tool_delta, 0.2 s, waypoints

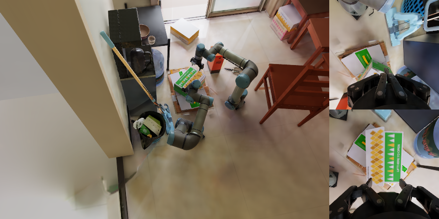R 328 1972 1493, -2 100 0, -78 -2 63, 87. L 208 1945 1183, -20 93 30, -97 -24 8, 0. Camera 2271, 0 89 46, 100 0 0

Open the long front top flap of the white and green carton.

R508500497502498500499 L524488450513519470501
